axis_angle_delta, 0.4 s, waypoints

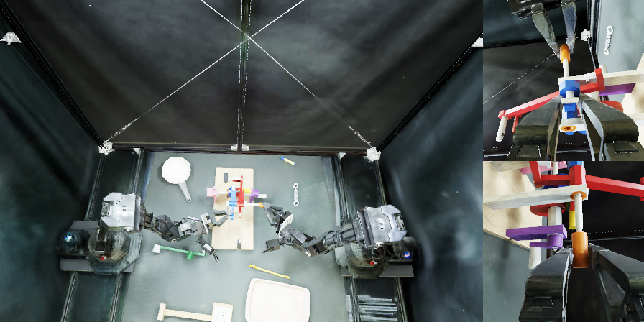R 135 -99 133, 69 71 -12, 16 1 99, 15. L 111 24 127, 34 -94 2, 8 1 -100, 13. Camera -218 11 1249, 43 -1 -90, 2 -100 2

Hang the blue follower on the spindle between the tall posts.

right position: 0.0 0.0 0.0; gripper: 0.0
left position: -0.3 -0.1 0.3; rotation: -0.47 -0.62 -0.63 0.6; gripper: 0.0
